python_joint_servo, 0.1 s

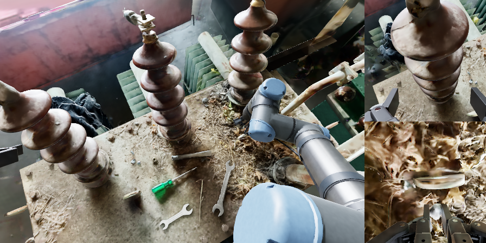R joints 69 -67 108 -131 -90 -217, 569 -347 38, -1 0 -100, -26 97 0, 17. L joints 73 -126 111 -102 -80 -16, 374 345 433, 49 2 -87, 1 -100 -2, 87. Camera 250 -44 857, 39 -3 -92, -4 -100 2
right.servo_j([1.209, -1.172, 1.893, -2.285, -1.569, -3.782])
right.gripper.move(0.017)
left.servo_j([1.275, -2.201, 1.934, -1.788, -1.402, -0.274])
left.gripper.move(0.087)

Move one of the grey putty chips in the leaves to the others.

right.servo_j([1.208, -1.195, 1.883, -2.258, -1.569, -3.783])
right.gripper.move(0.000)
